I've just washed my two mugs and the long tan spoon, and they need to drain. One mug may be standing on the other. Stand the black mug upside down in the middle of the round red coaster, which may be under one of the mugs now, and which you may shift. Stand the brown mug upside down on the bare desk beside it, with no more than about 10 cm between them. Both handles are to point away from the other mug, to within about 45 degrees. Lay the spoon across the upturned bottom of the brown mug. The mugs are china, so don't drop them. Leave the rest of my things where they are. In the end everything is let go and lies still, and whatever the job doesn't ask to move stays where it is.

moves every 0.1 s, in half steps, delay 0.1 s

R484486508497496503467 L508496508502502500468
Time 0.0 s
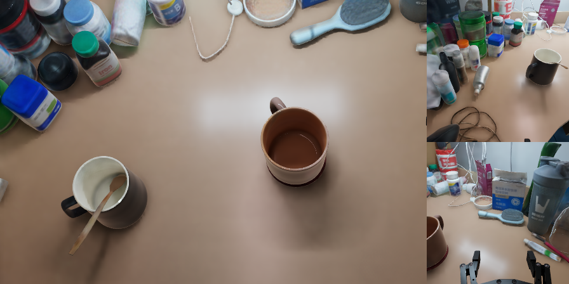C569 R554687328449526582585500553070e591663196 L381687245508559580600499491069e434647138

R467470517497490505467 L515494514502502499468
R455456524497478512477 L522490522507506497478
R453454526494470517494 L523488524509510496494
R454452530494462515500 L525488524512514495500
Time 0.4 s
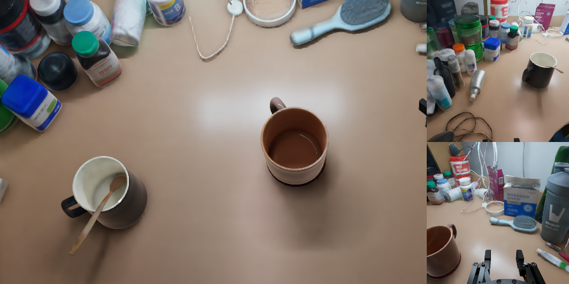C569 R547682331438526574578508562038e595664203 L384686247511557581599498488039e433647139

R451448532497458514500 L525488524514516495500
R447450531500454510500 L528488529516516494500e476496505
R440452527505454505500 L531486532518518494500e472494506
R435462515509454498500 L532490528516520494500
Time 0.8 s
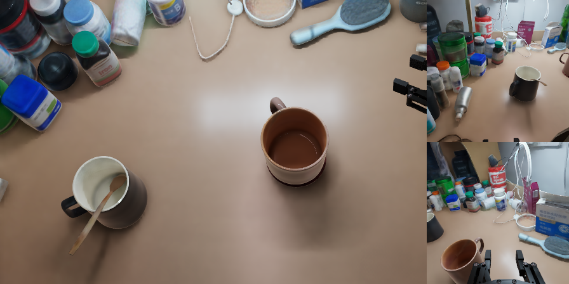C569 R534671336414520547550517585038e604665226 L391683254524546586597496475038e429649141

R430470502510454494500 L532488528516520492500
R436490483511454488500 L531486532518518492500
R444506468512456484500 L531484532518518494500e462496514
R458522459511460480500 L531484532518518494500e454488514
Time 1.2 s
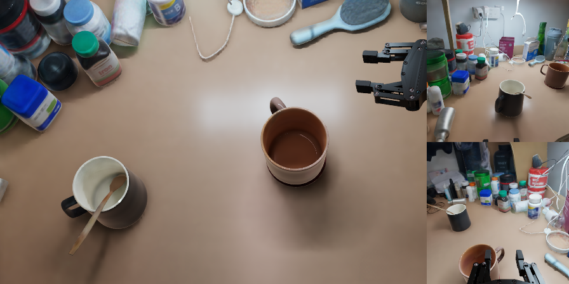C569 R522669333405523521524510597038e608661243 L397680259537534586593495463038e425650144

R467528457514460477500 L532490528514520493500
R473532457513462472500e525446559 L530490528514518493500
R477530460511464470500e524440561 L526486529515516495500
R482532463510466465500 L525488524514514495500e461490517
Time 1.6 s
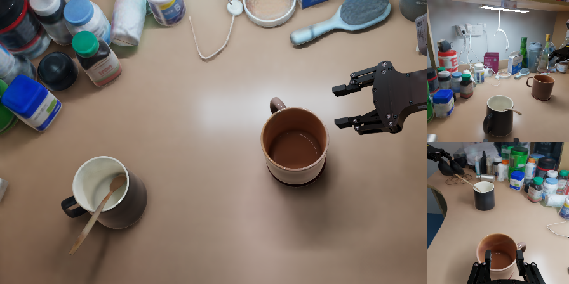C569 R515677322410542494493499600038e610653256 L404677265551521584586496449038e417649148

R478526464510468465500 L523488524512512495500e456480514
R473524465509472471500e496466552 L521498517505510497500
R473526465506476475500e495468546 L518496519502506499500
R477534474504486482500 L509494513
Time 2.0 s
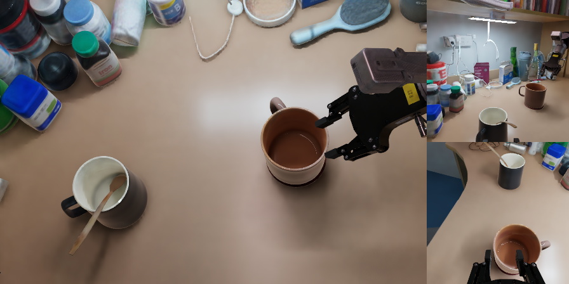C569 R511684314424562479473499596038e610648265 L408675270556515581582497443038e411648150

R470536480503494495500 L505496505e484480496
R478524487 Le485478494
R492506492e501492506 L503504497
Re504488507
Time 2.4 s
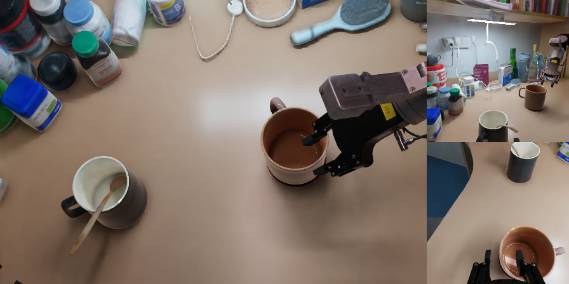C569 R507689312426564478470498596038e609647267 L408675270557515581582497443038e409646151

hold
hold
hold
R490516498
R481534495
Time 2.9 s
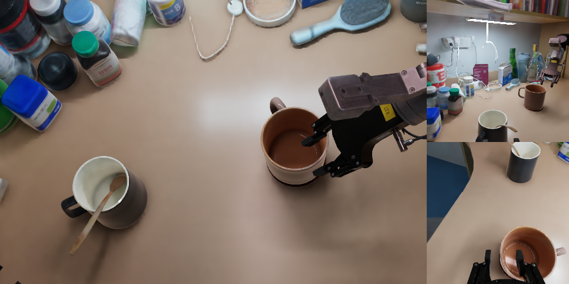C569 R507690312426564479470498595038e609647268 L408675270557515581582497443038e409646151

R475542492
R475542492e487506511
R479534493e491498512
R487526495
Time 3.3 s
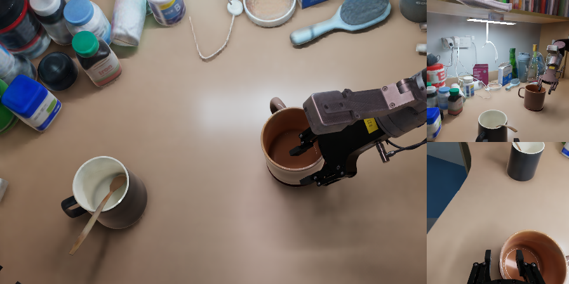C569 R502697311426564478470498595038e607649269 L408675270557515581582497443038e409646151

R494512499
R496504499
hold
hold
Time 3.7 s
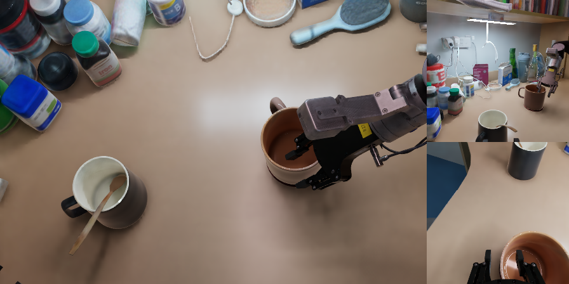C569 R501699310426564478470498595038e606649269 L408675270557515581582497443038e409646151

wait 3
R500502500500500498462
R500502500500500498462
R500500500500500500475
R500500500500500500494
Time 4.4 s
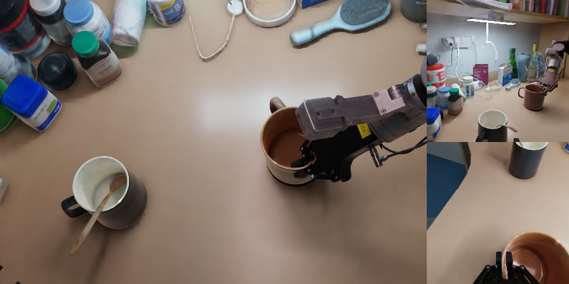C569 R501699310427565478470498595007e606649270 L408675270557515581582497443038e409646151

R500500500500500500494
R500500500500500500494
R500476500 L508496508502502500500
R498452501 L517492514504504499500
R485438503491502504494 L522488520509508498500
R474438506480506508494 L524488522511512496500e474500525
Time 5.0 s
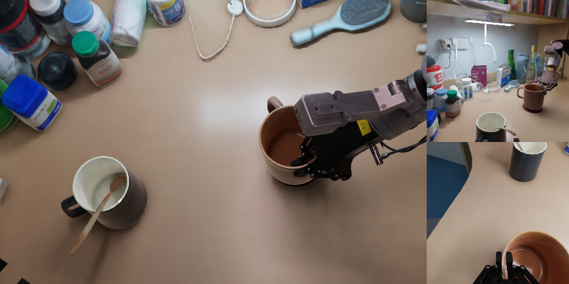C569 R501695310427564477471501596007e606648270 L411674272559513580581497441038e408646152

R468448507468510513494 L527486527514514495500e465500535
R467454509461512515494e481500520 L528488527515518495500
R470460507459514515494e481500520 L532486530518520494500
R471464508460514511494 L531482534518520492500
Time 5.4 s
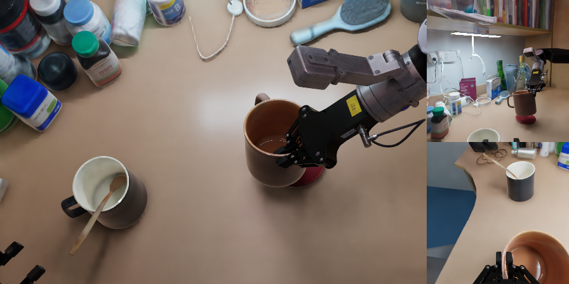C569 R495685311420551469478523595007e602649274 L417672276568503574574501432038e403648159

R470466505458514513494 L531480534518518492500e470512557
R468462507455512516494 L529482534518518494500e470508557
R468464505455512516494 L527490527513516497500
R466466504456514514494e481516502 L523486526514514495500
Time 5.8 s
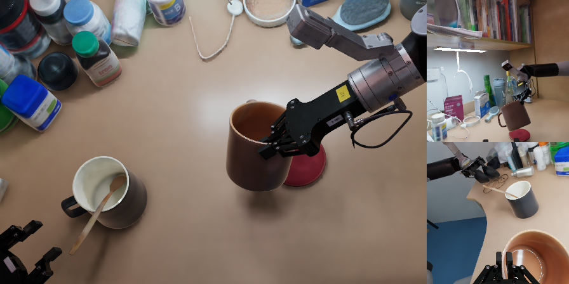C569 R489679312413533464484550585007e597653275 L423669282577491564564506423038e399652170

R467466502456514514494e484516496 L520486521511510496500
R469470501457512515494 L517486523509504498500e479490526
R467468500457514517494 L511492513e472476514
R467468500455514516494 L503500503
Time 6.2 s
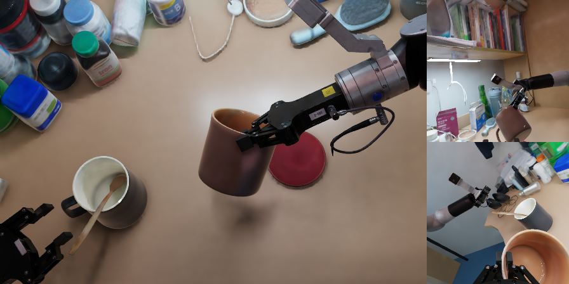C569 R481672313406510468486576564007e592658273 L427667286580484558560510421038e397654176

R467466498455512516494
R467466498455514516494
R467466498455514516494 Le482480506
R466466494455512516494 Le478474505
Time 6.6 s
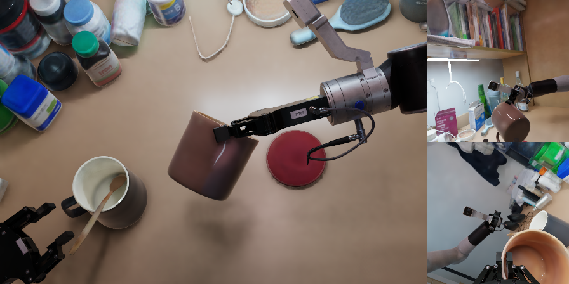C569 R474667314403492478484592537007e587666267 L427666287580484558560510421038e395652177

R466466494455512518494e482530463
R467464492455514518494e490522463
R467470490457514515494
R468468486457512517494 Le482476506
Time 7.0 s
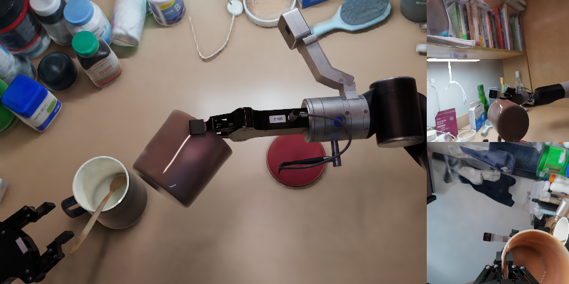C569 R467661314403478494478597508007e583672258 L427667287580485558560510420038e393649177

R468466488455512518494 Le480474508
R468468488455514516494
R466468486459514517494
R465468481461512517494
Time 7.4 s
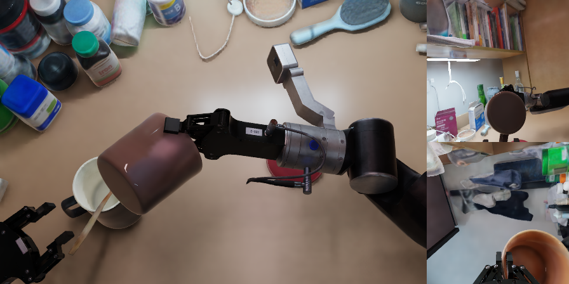C569 R461657313405470511469593483007e579677250 L427667287580485558559510420038e391647178

R459466480470508513494
R459464480479504509494 Le484480506
R477472486490502508494e467512474 Le486482507
R494482492e480508481
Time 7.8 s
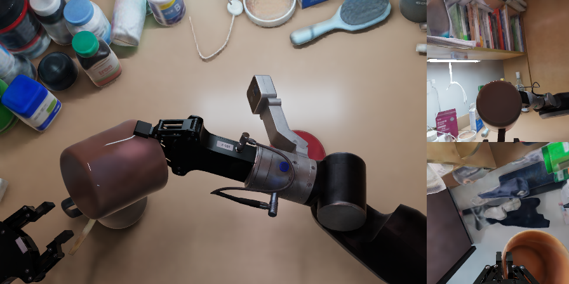C569 R453653310408468522462587467007e574680243 L427666287580484558560510421038e390646178

R504490501
R504490501
R502490500
R502490500
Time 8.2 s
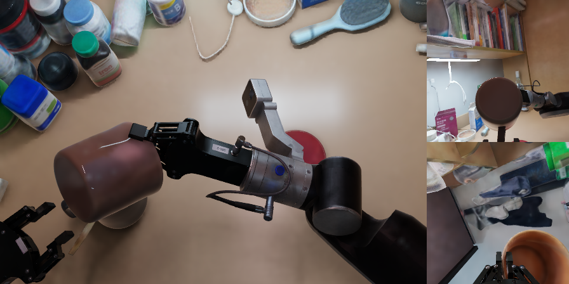C569 R453652310408467523461586467007e572681241 L427667287580485558560510420038e390645178

R502490500
R502492500
R502496500
hold
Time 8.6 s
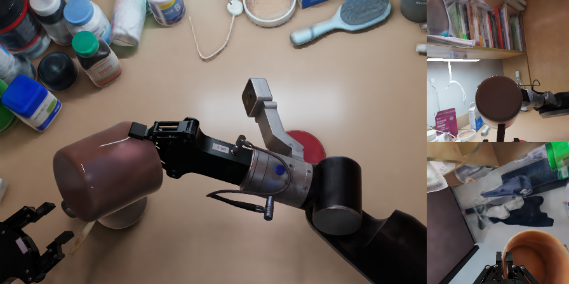C569 R453651310409466523460586467007e572681240 L427667287580485558560510420038e390645179

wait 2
L516500512500502502500
L531500524
L541496528
L541494526500500502500
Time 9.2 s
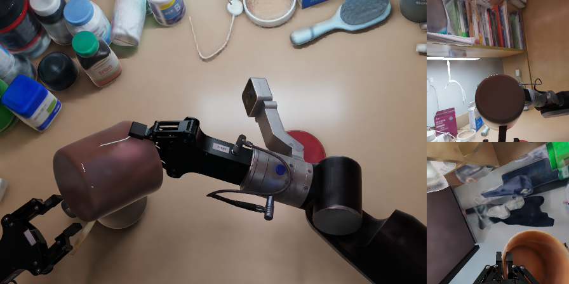C569 R453651310409466523460585467007e572681240 L431667290580486558559510420038e390646180

L534494520
L527494515
L517498508
L508498502
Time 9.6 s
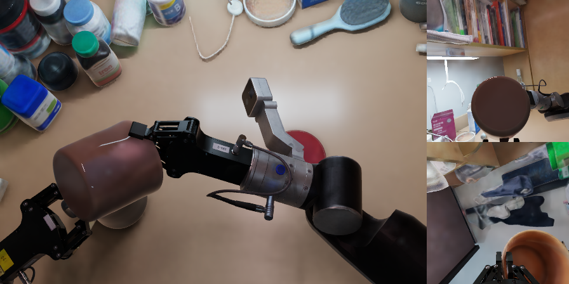C569 R453651310409466523460585467007e572681240 L437666294580487558560511420038e391648182

hold
hold
L502500500498502500463
L502500500500502500463
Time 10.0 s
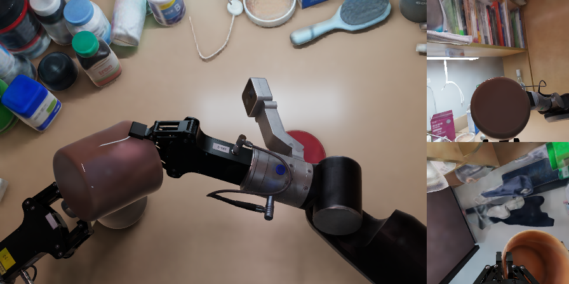C569 R453651310409466523460585467007e572681241 L437666294580487558559510420032e391648182

L502500500500500500475
L498500501500498500487
L498500501500498498487
L498502501500500500487
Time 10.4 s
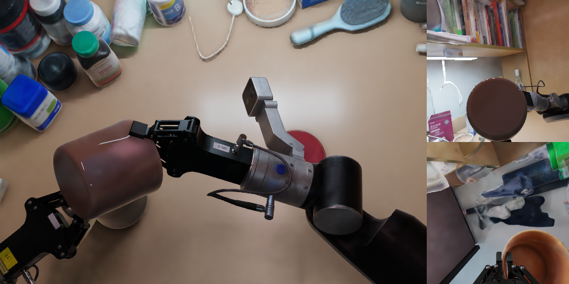C569 R453651310409466523460585467007e572681241 L438666294581487557559511420014e391648182

hold
hold
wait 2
R498500500500500500531
R498500500500500500531 L498500500
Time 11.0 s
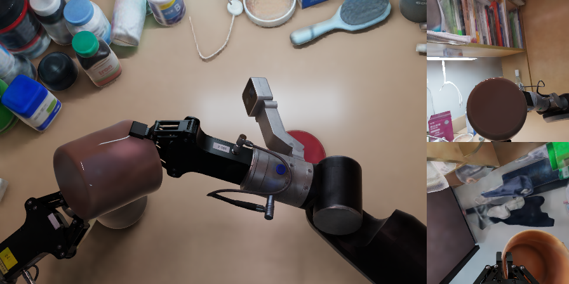C569 R453651310409466523460585467012e571681241 L437666294581487557559511420014e391648182

R499500498500500498525
R498504500499500498508 L505494497
R522518503e499502477 L505494497
R544530504e511500470 L504496499
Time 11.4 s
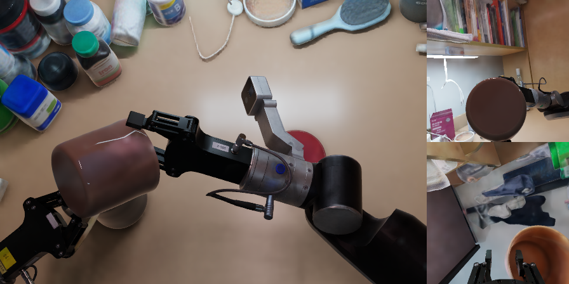C569 R454650309409465522460585467036e572681240 L437666294581487558559510420014e391648182

R553534509507506496500 L498506491498500501490
R553532509516508492500 L492516482495498505490
R550526508528512488500 L501534488484496517490
R546522507539516485500 L514546495475496527490e474448488
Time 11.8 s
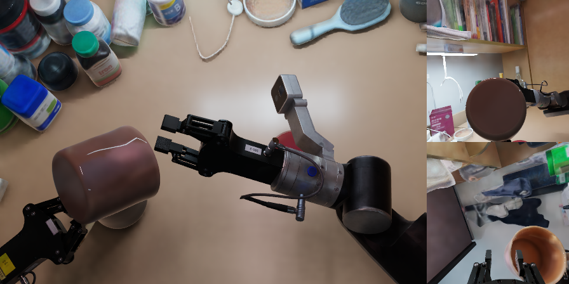C569 R464655310409466522461589477037e576680236 L437669292580492559560509420014e389645181

R544518506541516485500 L529544499469498534490
R546518507543518483500 L539544501465498537490
R546516507543518483500e529490482 L544534504467498535490
R548516507543518483500e530488485 L548530507467496535490
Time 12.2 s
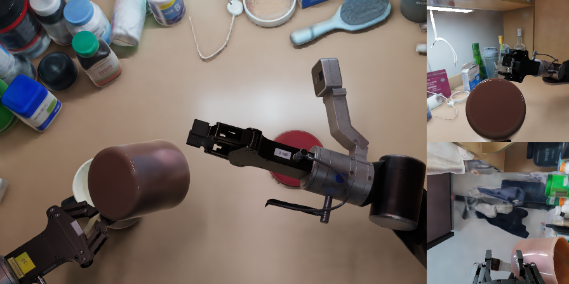C569 R472658311408469523470595511037e583678234 L442679293576526559561504421014e385636180

R548516507543518483500 L549524510469496536490
R548516505543518483500 L553520511469498536490
R545518500543518483500 L552516514471498534490
R542522498541518485500 L553508519474498531490
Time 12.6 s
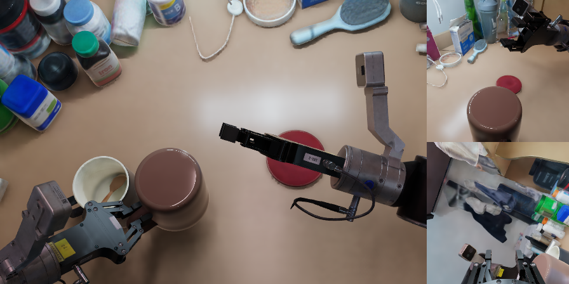C569 R482661312408471525484588544037e589675231 L451688293562560550563500422014e384638187

R531530489532514487500 L551508518482500524490
R521534482523510491500 L551508518488500516490
R511524488510504494500 L530504511494500507490
R505514497 L513496507
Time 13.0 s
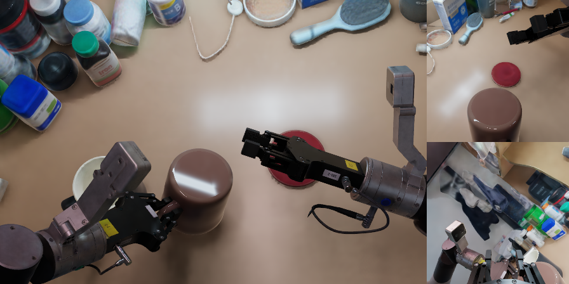C569 R487665310408472527495577564037e593673228 L460691296551576541564499423014e388647201

R502504500 L497498503
hold
hold
hold
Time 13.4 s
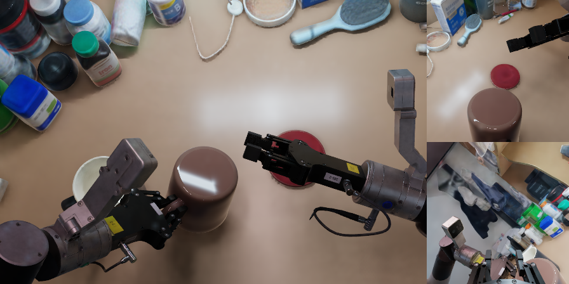C569 R487666310408473527496577563037e594673228 L461690296551576541564499423014e389648203

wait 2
L518514510500504500490
L536526521498510500490
L544528523497512497490
L540522522499510498490
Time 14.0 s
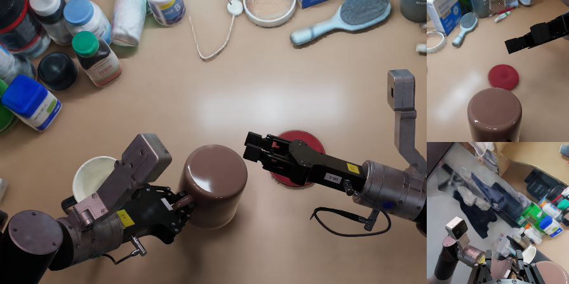C569 R487666310408473527496577563037e594672228 L465694299552576538561498420013e390649206

L515520506
L494518490
L479524483
L478530480
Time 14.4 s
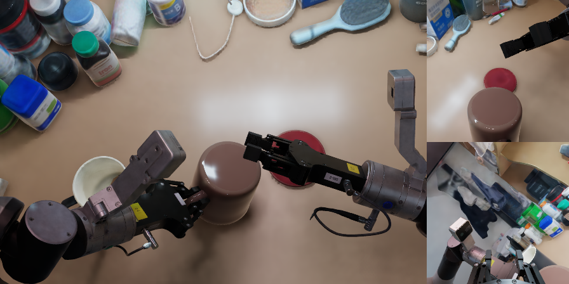C569 R487666310408473527496577563037e594672228 L467697300555575537557498418013e391651209

L478532480
L478536480
L482536481
L484534482
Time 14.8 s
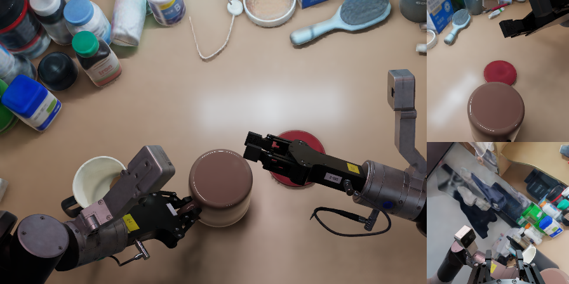C569 R487666310408473527496577563037e594672228 L463702297555575537557499418013e390649204

L489524487
L494516490
L497510493
L497510495
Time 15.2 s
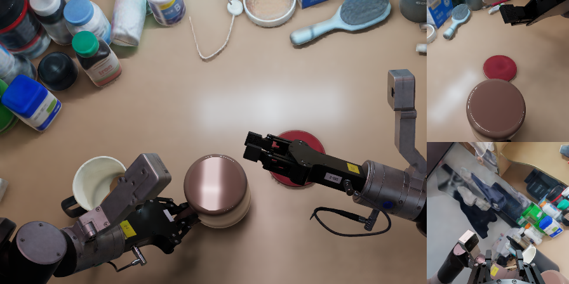C569 R487666310408473527496577563037e594672228 L462704296555575537558498418013e389649203

L499510496
L499510496
L499508496
L499504496
L501502496
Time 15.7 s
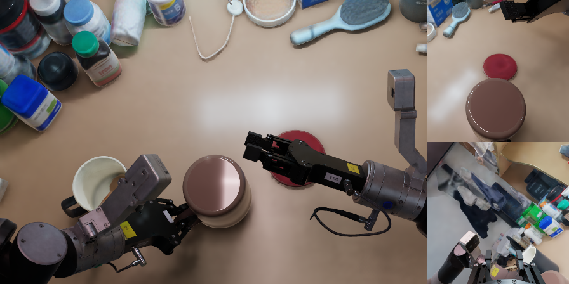C569 R487666310408473527496577563037e594672228 L462705296554575537558498418013e390649203

hold
L500502498500500500525
L500502498500500500525
L500498500500500500521
L499496504500500500505
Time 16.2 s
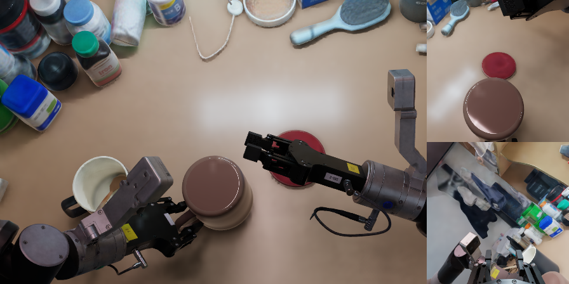C569 R487666310408473527496577563037e594672228 L462705295554576536558498418034e390649202

L499496504
L499496504
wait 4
L493480494
L486458489
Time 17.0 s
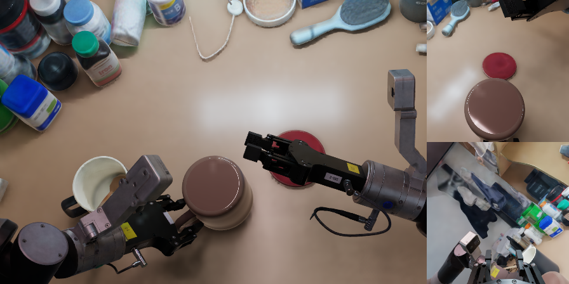C569 R487666310408473527496577563037e594672228 L462704295554576536558497418037e389649202

L470438487500494500500
L461430484500490500500
L454436485496478499500
L451446482492466498500
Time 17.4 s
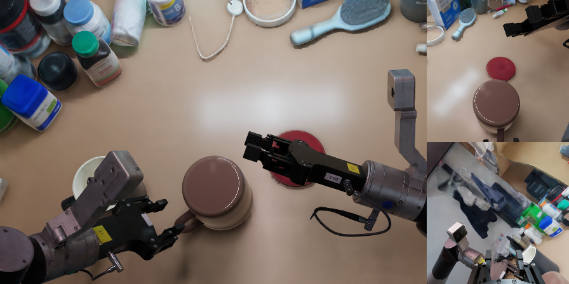C569 R487666310408473527496577563037e594672228 L455690292552576539565495424037e386643196

L445448479490460498500
L438448477490456498500
L433450478490456498500
L431452478488456497500e494470455
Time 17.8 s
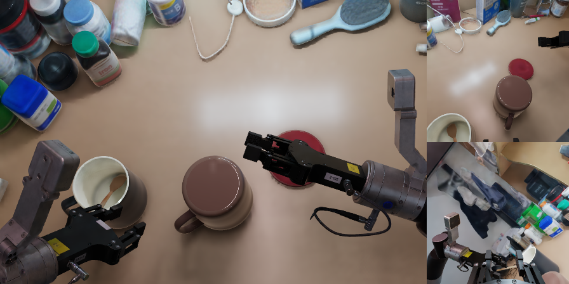C569 R487666310408473527496577563037e594672228 L444681289542578547583489445037e385641188

L431456479491456496500e483444459
L419458477488452499500e480432456
L434492482490458500500
L453526491492466500500
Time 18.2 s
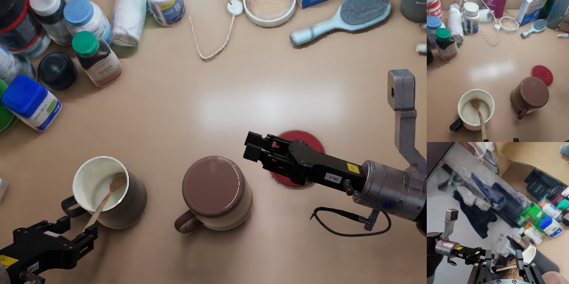C569 R487666310408473527496577563037e594672228 L431672285529580553595483474037e383634181

L484550498492482500500e491470496
L502554509496494499500e491482512
L499532506
L500510502
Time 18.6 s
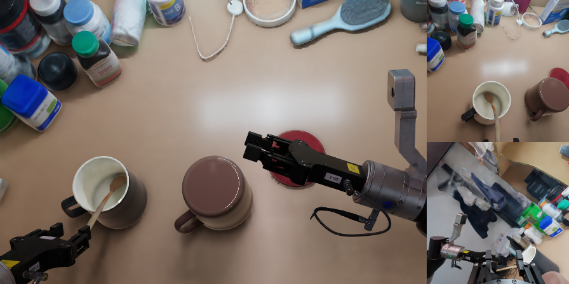C569 R487666310408473527496577563037e594672228 L427680286523582552597482487037e382630179

hold
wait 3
L504518509501502506500
L506536516501504513500
L512542517502506511500e504526526
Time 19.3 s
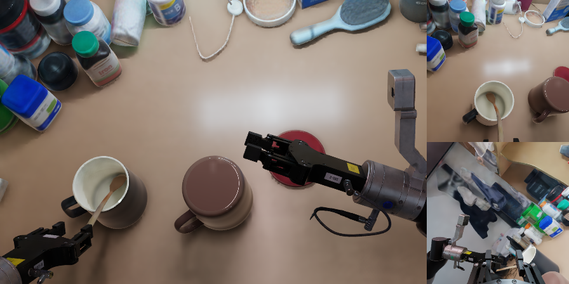C569 R487666310408473527496577563037e594672228 L427684287520583553598485486037e383632181

L510540517502506509500e501514523
L505534514
L508526510
L505514505
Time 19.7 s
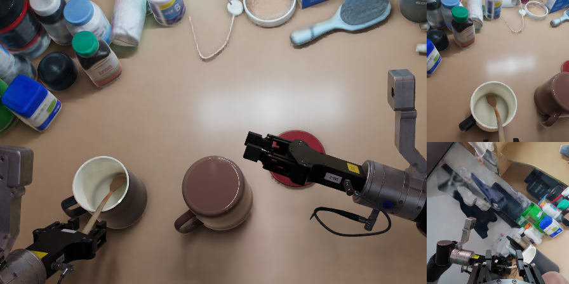C569 R487666310408473527496577563037e594672228 L428691290517583553598491483037e384637185

L501504502e495492503
Le494488501
hold
hold
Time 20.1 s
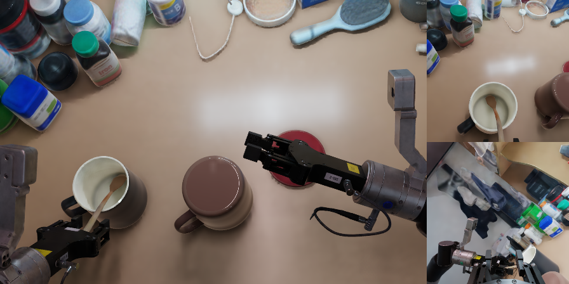C569 R487666310408473527496577563037e594672228 L429692291517583553598491483037e384637186

hold
L500500498500500500463
L500500498500500500463
L500502498500500500476
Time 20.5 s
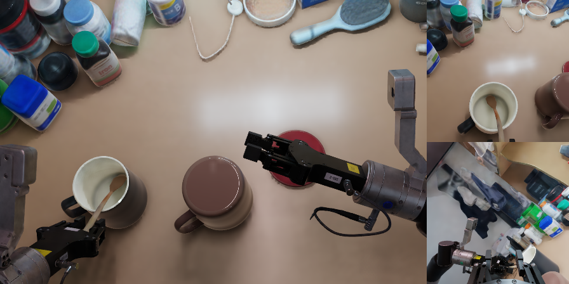C569 R487666310408473527496577563037e594672228 L429692291517583553598491483018e384637186

L502502499500500500491
L502500500500500500492
L500500500500500500492
L500476490
L498452481
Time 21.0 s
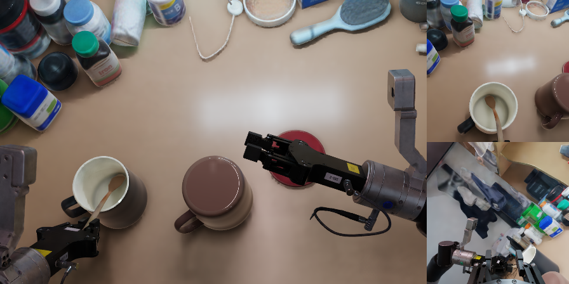C569 R487666310408473527496577563037e594672228 L429692290517583553598490483010e383635185

L491426475501502502492
L491410469504504501492
L488414472512516501492e485296461
L488428474518528502492
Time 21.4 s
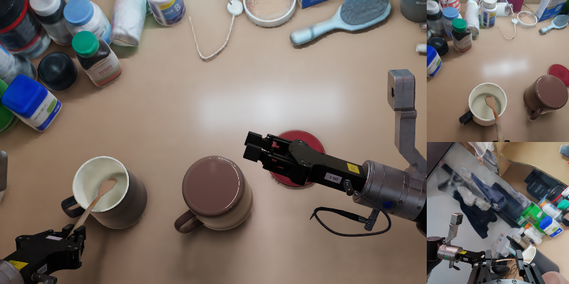C569 R487666310408473527496577563037e594672228 L430676285522581555597488479010e381618180

L484438474520534503492
L490438475525536500492
L529480499533530491492
L566530516536526486492e471576508
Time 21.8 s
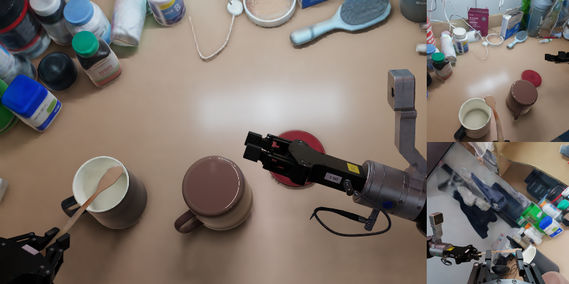C569 R487666310408473527496577563037e594672228 L432663282540567563587494451010e384587175

L603564518538514478492e455634524
L607574525541502475492
L607574517537488474492
L592572518534474477492
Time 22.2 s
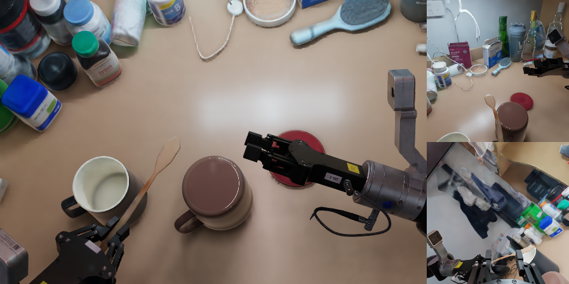C569 R487666310408473527496577563037e594672228 L449674287550543576584499445010e381609178

L583562514529470482492
L573554513524468485492
L563544511517476490492
L557542510508484492492e570600492
